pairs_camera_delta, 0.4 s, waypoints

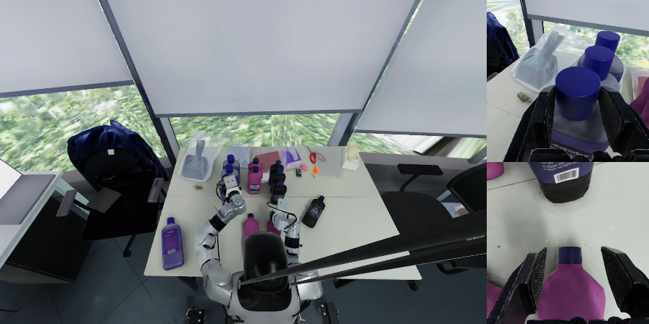R 173 261 1016, 8 3 100, 97 21 -9, 52. L -77 82 947, -33 -55 77, 94 -29 20, 38. Camera 1010, -1 -64 -76

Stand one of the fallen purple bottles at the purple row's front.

R: position x=+0 y=+0 z=+0 rotation rx=-0.1 ry=+0.0 rz=+0.0 grip=+1 | L: position x=+8 y=-3 z=-5 rotation rx=+1.3 ry=-1.4 rz=+3.2 grip=-38
